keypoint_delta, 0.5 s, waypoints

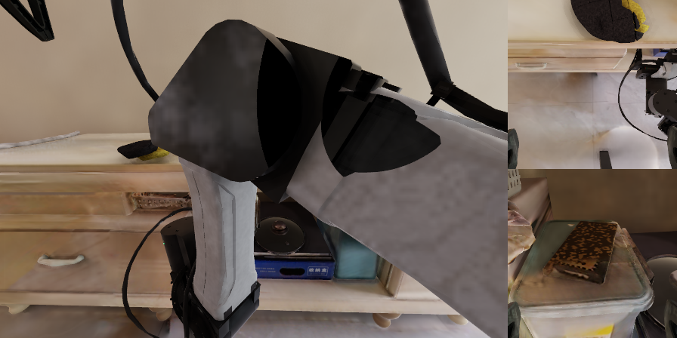R -77 281 382, 9 14 99, 100 1 -10, 96. L -266 -83 223, -1 88 47, 100 2 -2, 98. Camera 105, -1 32 95, 100 2 0

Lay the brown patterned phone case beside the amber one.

R495515523480497495490488510 L500500500500499500500499500
